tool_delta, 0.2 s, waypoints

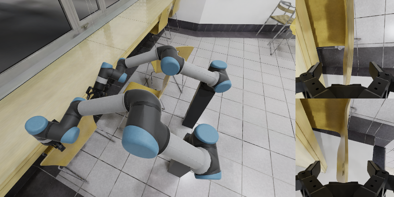R -402 808 580, -39 64 -67, 92 24 -31, 85. L -533 781 252, -26 97 2, 84 23 -49, 85. Camera 887, 0 80 60, 100 0 0

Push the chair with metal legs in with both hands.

R497500473500499499501 L499501485500501499500
